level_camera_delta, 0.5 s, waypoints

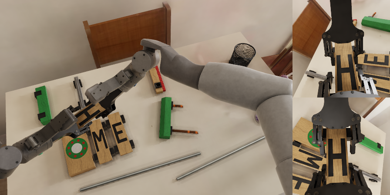R -174 662 364, -69 68 -24, -62 -38 69, 46. L -206 657 335, 52 47 72, 62 38 -69, 56. Camera 811, 0 85 53, 100 0 0

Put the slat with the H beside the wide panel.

R500499501500500500454 L501500500500500500444
